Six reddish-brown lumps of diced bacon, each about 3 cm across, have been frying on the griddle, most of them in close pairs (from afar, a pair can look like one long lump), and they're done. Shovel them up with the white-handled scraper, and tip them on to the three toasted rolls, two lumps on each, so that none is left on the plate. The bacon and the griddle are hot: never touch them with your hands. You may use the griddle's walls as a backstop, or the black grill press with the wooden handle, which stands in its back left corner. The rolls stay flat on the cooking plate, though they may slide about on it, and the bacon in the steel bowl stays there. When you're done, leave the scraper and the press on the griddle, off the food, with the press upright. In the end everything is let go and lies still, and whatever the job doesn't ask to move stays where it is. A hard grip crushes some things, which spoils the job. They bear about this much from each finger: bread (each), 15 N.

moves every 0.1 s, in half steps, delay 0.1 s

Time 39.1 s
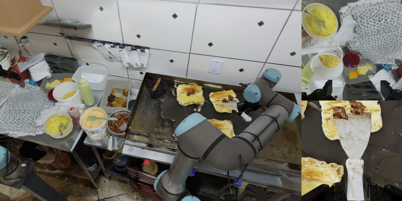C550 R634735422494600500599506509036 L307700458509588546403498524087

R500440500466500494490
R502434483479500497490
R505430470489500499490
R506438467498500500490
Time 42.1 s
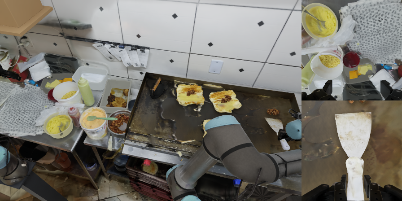C550 R684749387497597525597508479036 L307700458509588546403498524087

R515512486
R507508494
R503506497
R502504500
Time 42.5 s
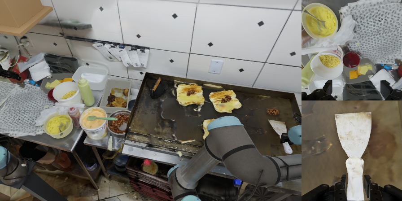C550 R687751384498596527597508477036 L307700458509588546403498524087

hold
hold
hold
hold
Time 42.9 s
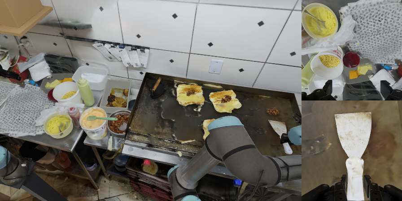C550 R687751384498596527597508477036 L307700458509588546403498524087

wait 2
R500500508
R502504516
R503506522
R507510527
R507510529
R507510529
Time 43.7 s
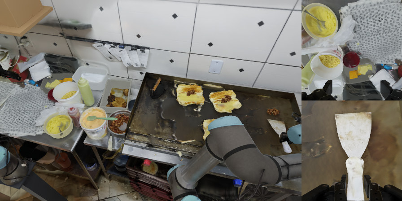C550 R687752387498596527597508477036 L307700458509588546403498524087

R506508525
R506508525
R506510525
R507510527
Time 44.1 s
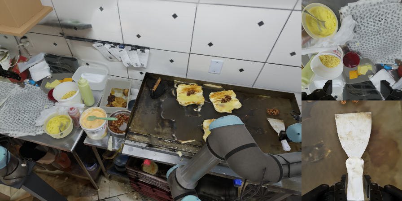C550 R688753390498596527597508477036 L307700458509588546403498524087

R508510525
R509508527
R509508527
R507506521
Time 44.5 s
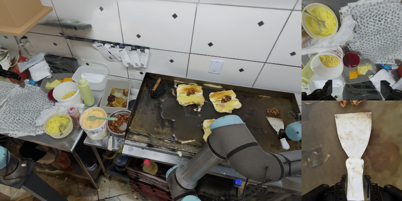C550 R689754393498596527597508477036 L307700458509588546403498524087

R506504523
R506502525
R507500527
R507500529
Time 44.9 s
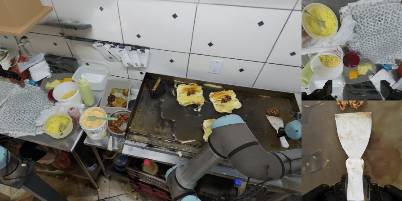C550 R689755396498596527597508477036 L307700458509588546403498524087

R508500531
R507500529
R508500531
R508500531
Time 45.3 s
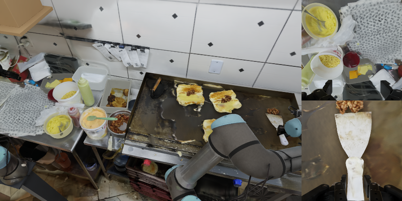C550 R690755400498596527597508477036 L307700458509588546403498524087

R508500531
R508500531
R508500531
R507500529
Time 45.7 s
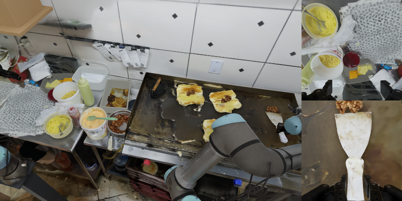C550 R691755403498596527597508477036 L307700458509588546403498524087

R508500531
R508500531
R508500531
R508500531
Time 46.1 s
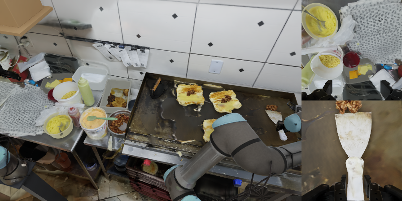C550 R692755407498596527597508477036 L307700458509588546403498524087

R508500531
R508500531
R508500533
R508500533
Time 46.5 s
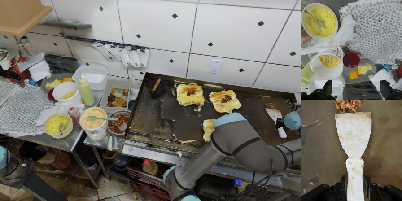C550 R693755411498596527597508477036 L307700458509588546403498524087

R506500533
R506502533
R506502532
R507502529
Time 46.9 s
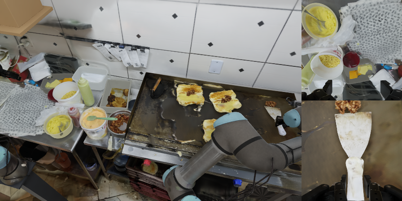C550 R694755415498596527597508477036 L307700458509588546403498524087

R507500529
R507500529
R508500531
R508500531
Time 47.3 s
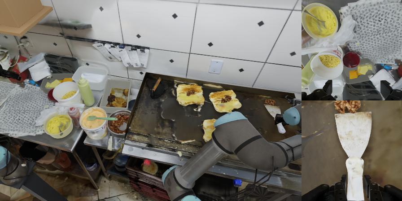C550 R694755418498596527597508477036 L307700458509588546403498524087

R508500533
R508500531
R508500531
R508500531
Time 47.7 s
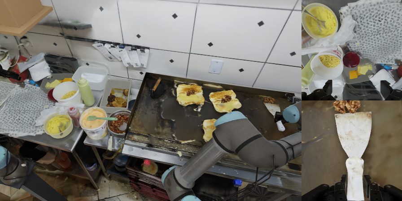C550 R695755422498596527597508477036 L307700458509588546403498524087

R508500531
R508500531
R508500531
R507500529
